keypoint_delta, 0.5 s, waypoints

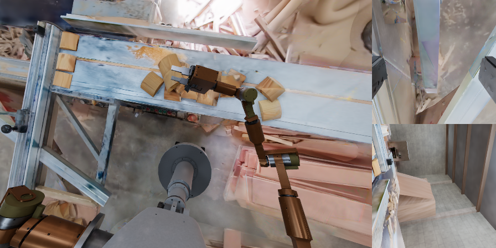R -86 490 204, -95 -20 24, 21 -98 0, 84. L -1119 567 77, 0 100 0, -19 0 -98, 57. Base. Head 12 46. Camera 762, -8 100 2, 100 8 0

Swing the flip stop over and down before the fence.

R500500500501496500499504500 L500517499502500511498499490 B500500500 E499500
